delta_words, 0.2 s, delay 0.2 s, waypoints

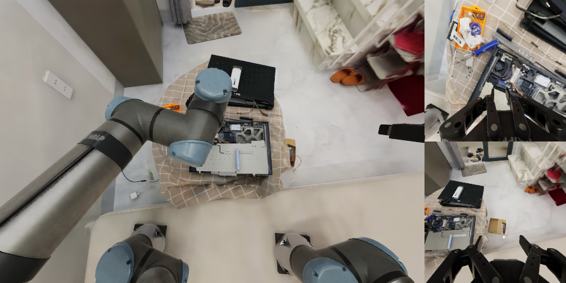R 400 303 124, 3 88 48, 100 -1 -6, 88. L -32 547 199, -9 100 1, 90 8 44, 32. Camera 628, -3 95 32, 100 3 0

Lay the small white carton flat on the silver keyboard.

L left 129 down 15 away 60 tipaway 3 ccw 37 tipleft 7 open 1
